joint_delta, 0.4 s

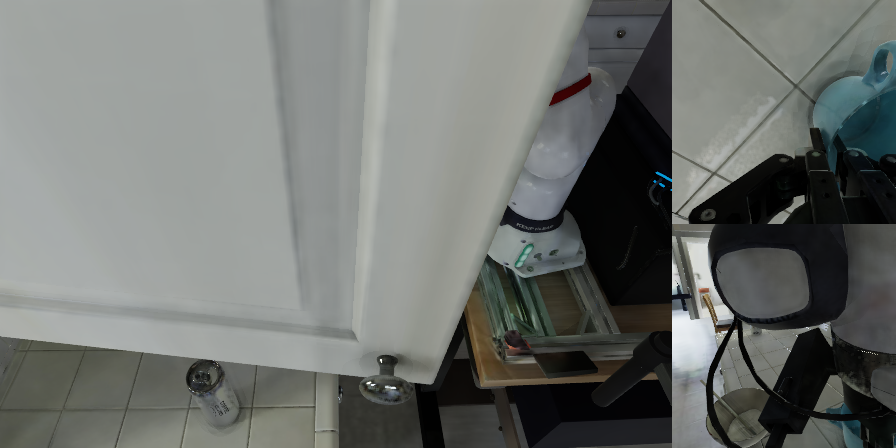R joints -38 34 3 -110 22 153 -6, 557 -362 53, 24 6 -97, 72 65 23, 4. Camera 422 614 819, -3 -66 -75, -100 4 0

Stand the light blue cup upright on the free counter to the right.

R500509502502505517494499
